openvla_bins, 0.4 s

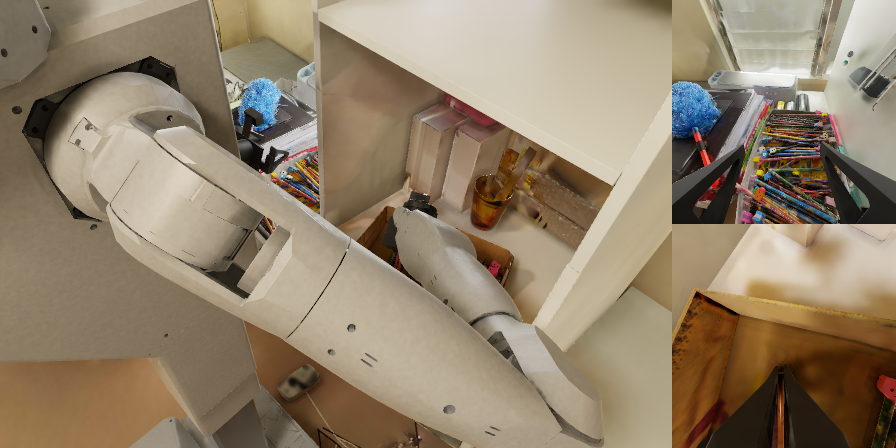R 159 49 1080, 3 25 97, 96 28 -10, 7. L -161 -197 1187, 64 -24 73, 72 53 -45, 89. Camera 1053, 0 -68 -73

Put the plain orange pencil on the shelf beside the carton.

128 118 118 129 128 128 0 128 128 128 128 128 128 253
